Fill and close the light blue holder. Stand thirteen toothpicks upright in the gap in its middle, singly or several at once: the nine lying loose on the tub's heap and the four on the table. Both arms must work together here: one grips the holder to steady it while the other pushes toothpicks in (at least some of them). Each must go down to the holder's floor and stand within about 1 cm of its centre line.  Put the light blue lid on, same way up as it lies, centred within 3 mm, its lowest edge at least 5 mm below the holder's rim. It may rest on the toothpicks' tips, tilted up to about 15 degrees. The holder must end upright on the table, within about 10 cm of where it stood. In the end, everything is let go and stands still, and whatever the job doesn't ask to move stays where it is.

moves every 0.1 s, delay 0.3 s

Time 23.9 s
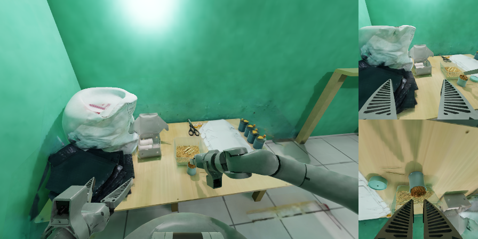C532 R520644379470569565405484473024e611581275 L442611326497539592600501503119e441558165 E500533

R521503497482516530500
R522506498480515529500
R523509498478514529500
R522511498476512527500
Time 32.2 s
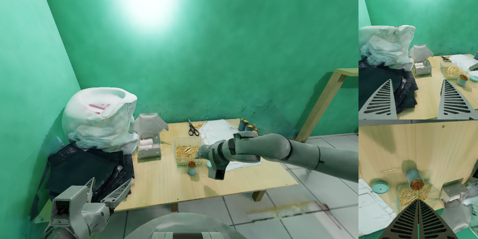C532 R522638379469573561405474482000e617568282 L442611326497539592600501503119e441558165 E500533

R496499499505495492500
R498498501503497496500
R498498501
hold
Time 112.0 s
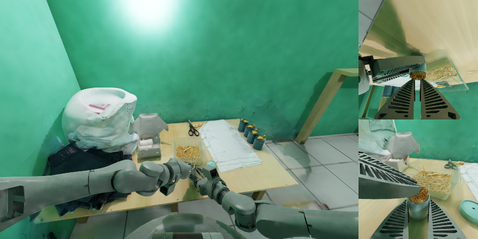C532 R514660376457545578588500548049e614583266 L515646375549558565420502559012e402564291 E500533

L494485507483482482500
L494486508480479479500
L491489512479477479500
L491493513479477479500
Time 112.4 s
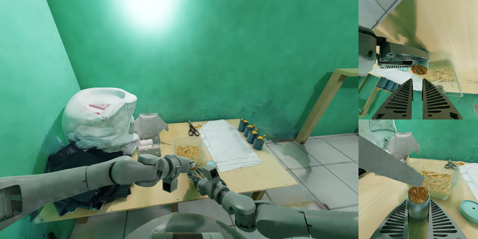C532 R514660376457545578588500548049e614583266 L514641376550560563414526543023e401563290 E500533

L492494516479476479500
L493496517478476480500
L494498519478476481500
L494499520478476481500
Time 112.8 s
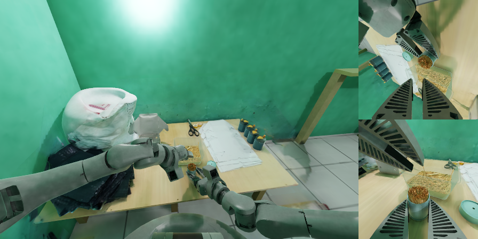C532 R514660376457545578588500548049e614583266 L511636382549563560420561502024e401565288 E500533

L495501520478475481500
L495503520478475481500
L496505520478475481500
L496506520477474482500
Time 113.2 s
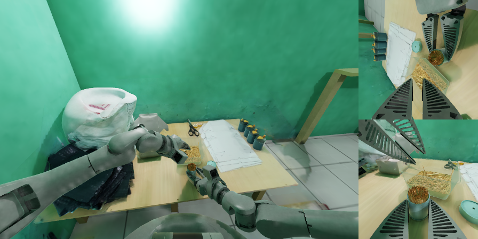C532 R514660376457545578588500548049e614583266 L508635390547567557448573456024e405569289 E500533

L498507519477474483500
L500507520477474483500
L501508519478474483500
L502509518478474484500
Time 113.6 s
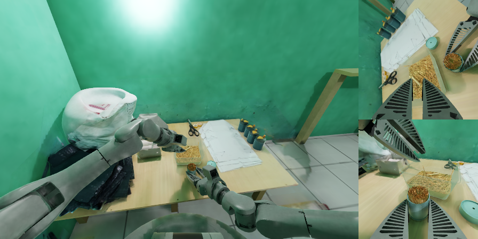C532 R514660376457545578588500548049e614583266 L504637398545572553485564425024e411574291 E500533

L504512516477473484500
L505512516478473484500
L506514514481477487500
L508516511484481489500
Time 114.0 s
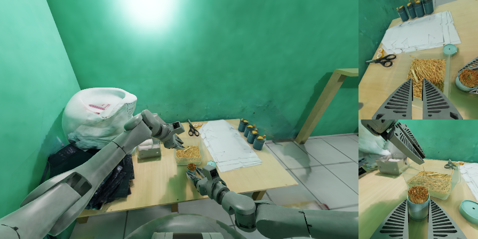C532 R514660376457545578588500548049e614583266 L502643406543578545535531412024e424577298 E500533

L508513509489487492500
L507511506493492495500
L505505505497496497500
L505501503
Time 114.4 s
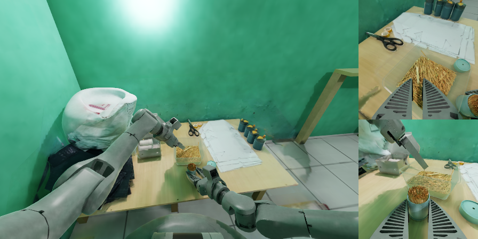C532 R514660376457545578588500548049e614583266 L503650411543581539563504423024e435574304 E500533

L504498503
L503497502
L502496502
L502496502
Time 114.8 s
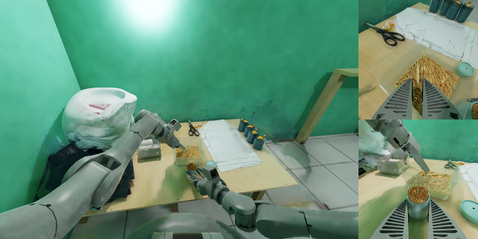C532 R514660376457545578588500548049e614583266 L504654412543582537569496428024e439572306 E500533

L502496502
L502496502
L502496502
L502496502
L501497502
L501498501
L500498501
hold
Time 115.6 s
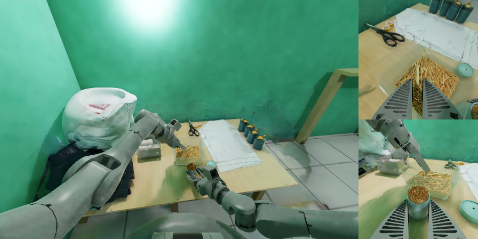C532 R514660376457545578588500548049e614583266 L504654412544582537569496427024e439572306 E500533

hold
L504503503500499500489
L507508505500499500489
L508509504500500500495
L507506504
L505504503
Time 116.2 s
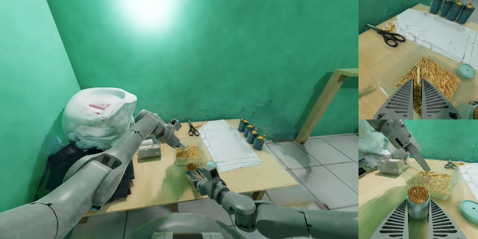C532 R514660376457545578588500548049e614583266 L505655413544582538569496428015e440572307 E500533

L503503502
L501503501
L501503500
L501503500
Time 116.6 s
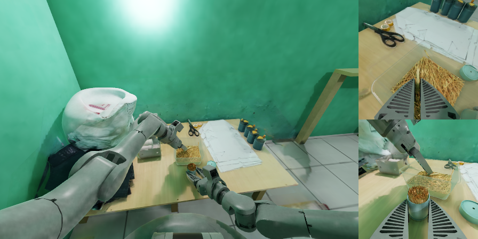C532 R514660376457545578588500548049e614583266 L507658414544582538569496428011e443570308 E500533

L501503500
L501502500
L500502499
L500502499500500500495
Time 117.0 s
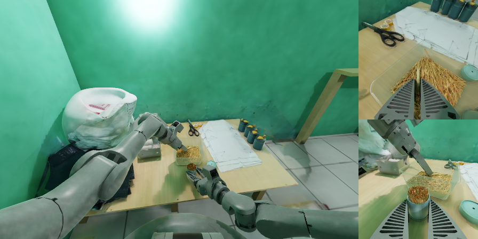C532 R514660376457545578588500548049e614583266 L507659415544582538569496428011e443569309 E500533

L500501499500500500495
L500502499
L500502499
L499502499
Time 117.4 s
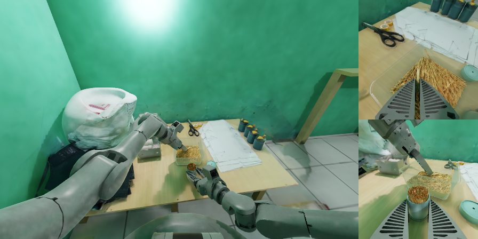C532 R514660376457545578588500548049e614583266 L508659415544581538569497428006e443569309 E500533

L499502498
L499499498
L499496499
L500492497
L502489495
L502490494
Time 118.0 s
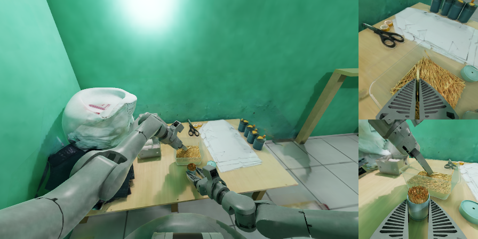C532 R514660376457545578588500548049e614583266 L508658415544581538569497428004e443570309 E500533

L501492494
L499496496
L498501498
L498503498
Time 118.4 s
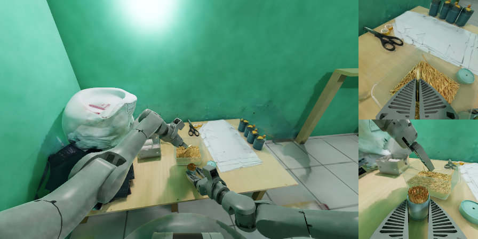C532 R514660376457545578588500548049e614583266 L509653414544581538569496428004e442571308 E500533

L498502498
L499502498
L498503498
L498503498
L499502498
L499502498
L498503498
L498502498
L499502498
L499503498
L499501497501503502500
L499498496504506503500
L498493495509511506500
L498492493512515508500
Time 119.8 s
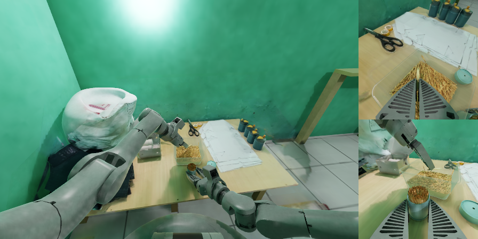C532 R514660376457545578588500548049e614583266 L509652413544581538569497428004e442571307 E500533

L498489490515519510500
L497488488518522512500
L497489486518523513500
L497490485518523514500
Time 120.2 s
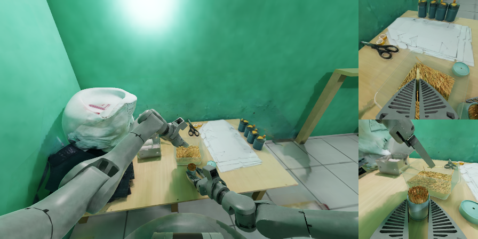C532 R514660376457545578588500548049e614583266 L510648412544579542555513417004e437574304 E500533

L497490484518523514500
L497492482518523514500
L497493482518523514500
L498494481519522515500
